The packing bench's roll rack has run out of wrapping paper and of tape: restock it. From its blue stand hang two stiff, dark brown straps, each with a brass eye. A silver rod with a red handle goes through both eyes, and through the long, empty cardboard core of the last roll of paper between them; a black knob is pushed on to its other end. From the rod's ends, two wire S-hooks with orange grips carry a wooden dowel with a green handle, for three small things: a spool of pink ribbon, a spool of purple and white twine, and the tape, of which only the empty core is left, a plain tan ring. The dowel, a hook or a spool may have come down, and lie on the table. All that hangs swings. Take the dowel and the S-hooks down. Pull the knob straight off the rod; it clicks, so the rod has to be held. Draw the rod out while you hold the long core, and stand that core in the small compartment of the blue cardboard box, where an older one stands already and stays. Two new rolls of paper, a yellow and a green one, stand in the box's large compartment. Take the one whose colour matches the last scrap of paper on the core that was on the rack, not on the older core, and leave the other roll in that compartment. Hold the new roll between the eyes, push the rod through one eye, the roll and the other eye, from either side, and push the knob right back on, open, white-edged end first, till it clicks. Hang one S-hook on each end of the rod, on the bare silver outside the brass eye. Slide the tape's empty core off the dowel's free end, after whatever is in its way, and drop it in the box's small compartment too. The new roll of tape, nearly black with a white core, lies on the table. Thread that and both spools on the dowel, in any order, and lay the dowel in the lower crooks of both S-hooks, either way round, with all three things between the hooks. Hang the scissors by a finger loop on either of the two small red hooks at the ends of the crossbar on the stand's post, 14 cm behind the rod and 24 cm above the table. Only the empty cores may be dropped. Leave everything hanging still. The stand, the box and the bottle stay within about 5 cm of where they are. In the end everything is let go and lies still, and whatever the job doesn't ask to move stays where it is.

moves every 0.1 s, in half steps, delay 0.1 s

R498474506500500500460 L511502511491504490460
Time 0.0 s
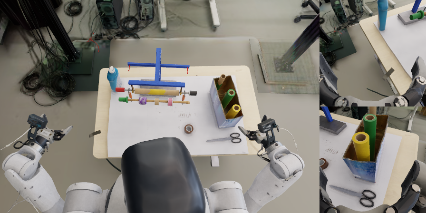C566 R609746343460524589591498541127e589770238 L391737338536527589593501462126e410757229

R495448513500500500460 L523504522484506481460
R464426537490492513460e589454503 L541512542470514468460
R435420560480484529460e618432517 L555514556458518455460e397436530
R408450573470476537460 L559516562454520454467e393426546
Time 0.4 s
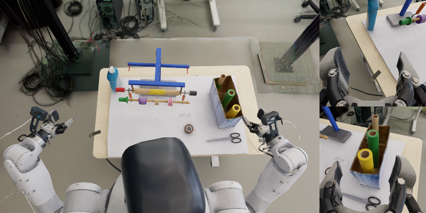C566 R603732350453525585588513545067e601763242 L399737346551533580586471457069e399751234

R396470581464472546472 L559522562452522453481
R400478578464472546487e574430573 L559522562450518452494
R408478573468476543500e559432573 L556520564449512456500
R418486566469480539500 L555526556445504461500e463450576
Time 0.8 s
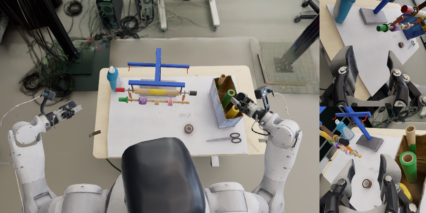C566 R584726363432524570570548552039e616751253 L410740357570535562565433464050e386741246

R423484562471482536500 L553528551440496467500e472454569
R421478563470486533500 L543538539437486481500
R415474563468488530500 L540534529441482487500
R412470553468496522500 L533530520448480496500
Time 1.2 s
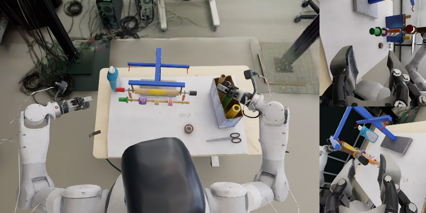C566 R567722376419518556548576544039e619744269 L420747366575544549549413503050e381734259

R413468545464502514500 L527530513449478503500
R429466526468512498500 L524530505449476508500e491472529
R444470512472518484500 L521528502452476513500e491470533
R459472494478520474500 L514528497457478515500
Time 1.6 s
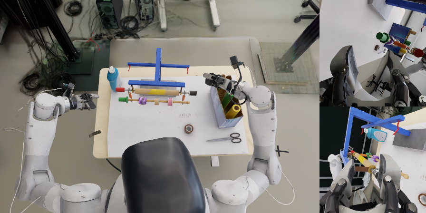C566 R551717384423531556547587516039e615740284 L425755369564566540546426550050e381730267

R470476488482522469500 L512520498466482514500
R483482484488520471500 L509514499474488511500
R487484484491516475500 L509510499482490508500
R493490486493512480500 L503512499486490507500
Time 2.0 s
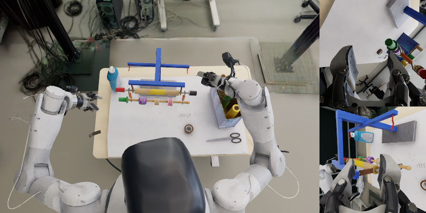C566 R548714382439550561563578499039e616731289 L428757369556577532544440567050e380725272

R494490487496508483500 L489518496484492513500
R499496491495508485500 L496516494485494511500
R512500496497510481500 L493512497487492512500
R507500494496508483500 L494512498487492510500
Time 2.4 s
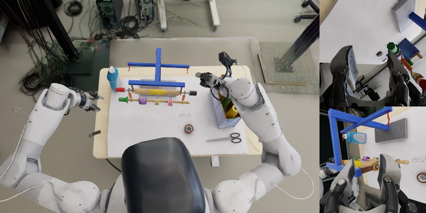C566 R546713380448559562570571491039e622716289 L429760368550582527542450575050e376709275

R505498493497508486500 L494510498487492510500
R509498495499508487500 L494510498486492509500
R507498494499506487500 L494510498486492509500
R507498494497508486500 L496512499486490509500
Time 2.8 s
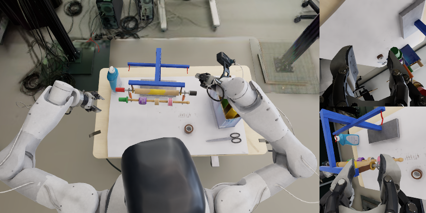C566 R547713378458565563576563485039e624698285 L429762367544587521539461584050e377696280

R503496493497508486500 L499512497485490511500
R504494491496508483500 L499514497484488513500
R504496489497508481500 L501514498481488514500
R507494488497510475500 L500516496479486515500e544430546
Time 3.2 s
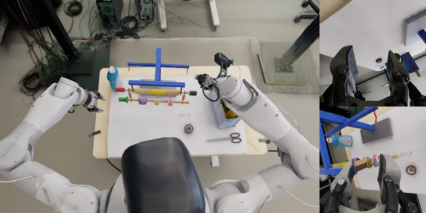C566 R546713376467571562580556479039e622684283 L430764367538591514533472590050e380687286

R507498483496512473500 L499514497480482518500
R510498476497514458500 L499514497482480519500
R511504468498514445500e387344459 L506514496483480517500
R516522465512492442500 L510510497491478518500
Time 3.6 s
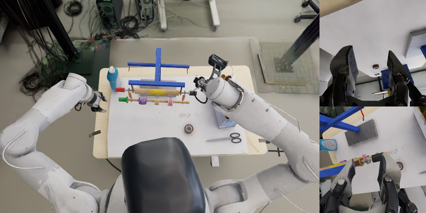C566 R546713371490578561589535470039e612663279 L432767366528596505522489597050e389676294

R522540466523472447500 L513504499499476519500
R512556470523458468500 L522492500517480517500e526444495
R506556481522448487500e542518450 L525482502533484515500e507446477
R510554485519452497500e548528450 L525474497542490513500
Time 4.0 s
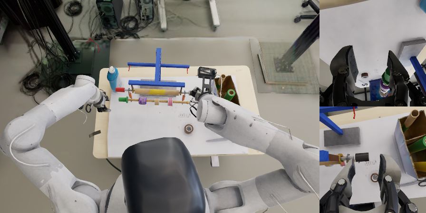C566 R548720367496567574600509497039e608654271 L435767367515598515506484599050e394668296

R519550486516458498500 L527470496548494509500
R514548491515458500500 L529470497549496507500
R514548491514458501500 L532470496549498507500
R514546493514458501500 L543474496547498506500e489514496
